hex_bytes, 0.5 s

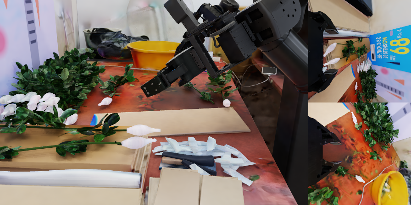R 119 281 1333, -47 84 26, 65 14 75, 57. L -14 212 674, -79 56 25, 30 0 95, 107. Camera 452, 0 34 94, 100 0 0

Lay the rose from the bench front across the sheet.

5FA9CA85053D63EC1DADA800800800800800800000
